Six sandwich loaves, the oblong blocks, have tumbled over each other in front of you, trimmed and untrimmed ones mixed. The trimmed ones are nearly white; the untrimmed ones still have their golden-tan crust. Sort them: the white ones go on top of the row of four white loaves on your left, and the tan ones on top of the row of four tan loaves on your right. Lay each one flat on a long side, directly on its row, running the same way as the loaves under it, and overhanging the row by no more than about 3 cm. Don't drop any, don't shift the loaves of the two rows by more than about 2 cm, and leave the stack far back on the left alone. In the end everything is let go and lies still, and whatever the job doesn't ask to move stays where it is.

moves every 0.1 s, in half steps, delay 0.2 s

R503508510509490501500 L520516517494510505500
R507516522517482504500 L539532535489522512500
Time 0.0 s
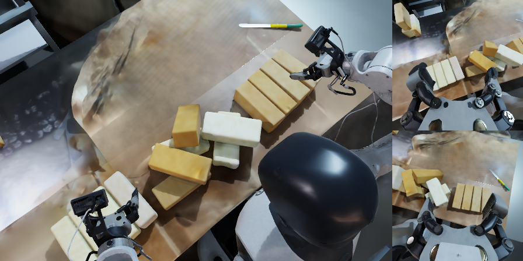C571 R580699380436559548559498581121e680708326 L448693275469557576593503536120e474699164

R518528533523478506500 L560548553484534516500
R519534536527472507500 L570556560479538519500
R523540541529470508500 L580562567476542520500
R522540545530468509500 L587562572476546520500
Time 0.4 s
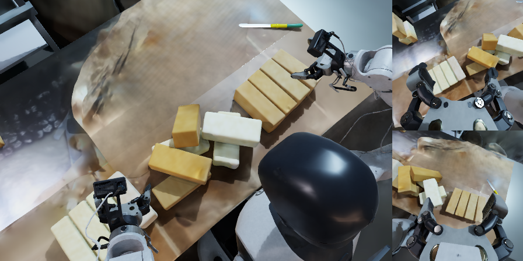C571 R582703386423547544541483590121e684709317 L459703285478564573597519513120e465705177

R522542548530468509500 L591562575479548519500
R521540547532466510500 L591562575478548521500
R519538543530468509500 L587564572477546523500
R515536540526470509500 L583564569475544524500
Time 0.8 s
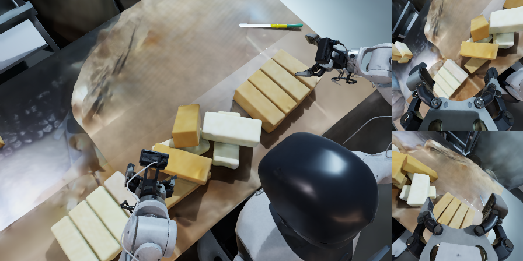C571 R585710394412533533521463591121e686712313 L474715298490573568593532480120e453710198

R512528535521474508500 L583566569475544524500
R512522531520480507500 L580564570475544524500
R507510517512490504500 L580564570475544521500
R503502507 L580566570475544521500
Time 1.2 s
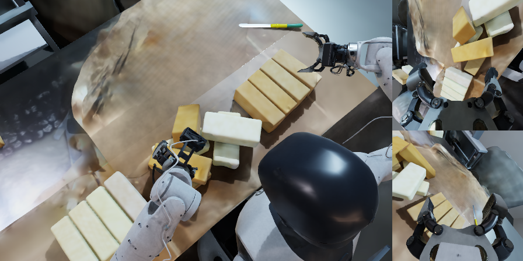C571 R588717401405523520505447585121e684717319 L493730314497584555571540442120e452705224

Re500482500 L579566569475544524500
Re501480498 L579566569475544524500e550460619
R502504501 L579564569477542523500e562458616
L576564569475542524500
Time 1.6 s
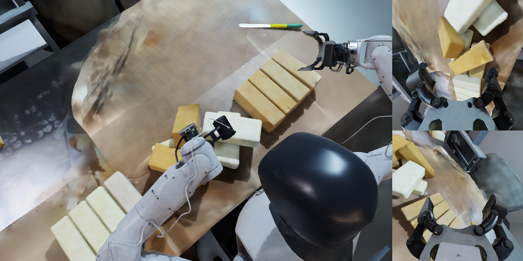C571 R588717401405523519504447585121e683716320 L509743329499592540541537416120e460700249

L576566569475542524500
L577566572475542524500e607476605
Re501480498 L572562568477540523500e617474591
Re501478498 L564556565481536523500
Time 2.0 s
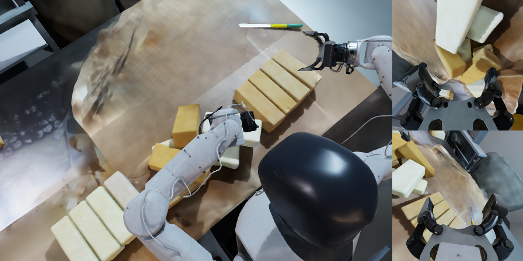C571 R588717401405523520505447584121e684715320 L524755341495596526509526404120e475696269

R500506500 L555548554484530518500
L549542545485526514500e605500546
L523524526491512509500e564490521
L499504512
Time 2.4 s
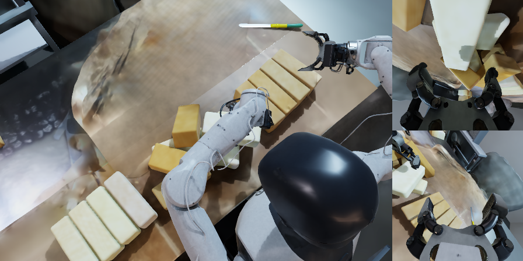C571 R588717401405523520505447585121e684713319 L537766353487598515482513402120e496695282

L493498503
hold
hold
hold
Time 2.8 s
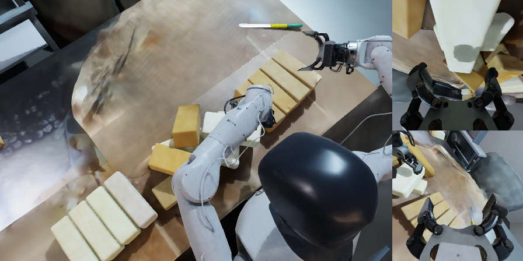C571 R588717401405523520505447584121e684713319 L536765354485598515482512402120e501694284

hold
L505518496
L509536494498500499500
L509548494
L505548496e509504504
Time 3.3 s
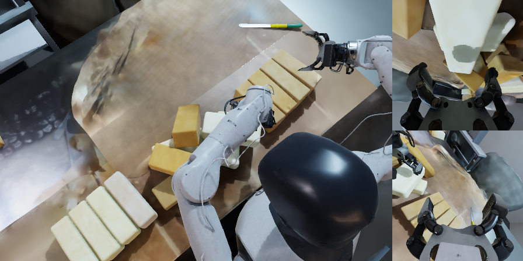C571 R588717401405523520505447584121e684713319 L537770354485598515481512402120e501695284

L501544498e510498503
L488534503
L491532506
L495534504
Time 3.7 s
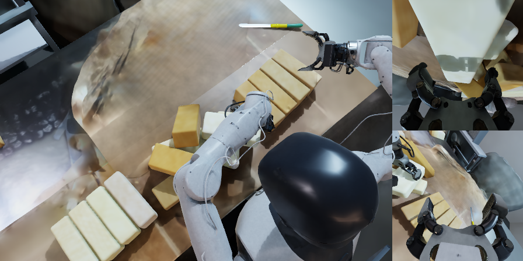C571 R588717401405523520505447584121e684713319 L537777354485598515481512402120e502697285

L496532502
L496528502
L499516502498500499460
L500506500498500499460
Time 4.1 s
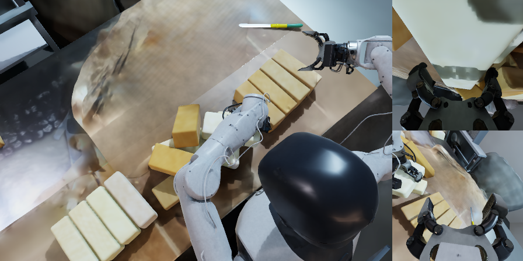C571 R588717401405523520505447584121e684713319 L536783354486598514481511402117e502700285

L499496502503496500460
L498494503503496500460
L500500500500500500500
L500500500500500500500
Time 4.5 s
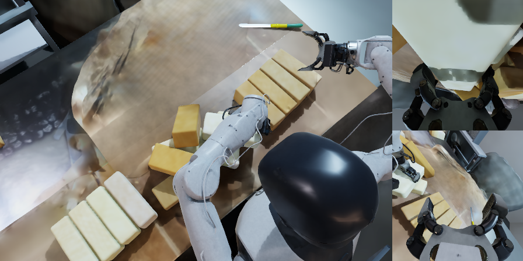C571 R588717401405523520505447584121e684713319 L537783353486598513481510402109e501701285

L502500501500498500514
hold
L499498502502500501496
L499500502500500500490
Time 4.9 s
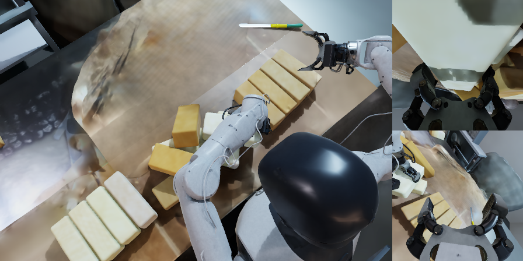C571 R588717401405523520505447584121e684713319 L537783353486598512481509402118e502701286

L499500502500500500494
hold
hold
hold
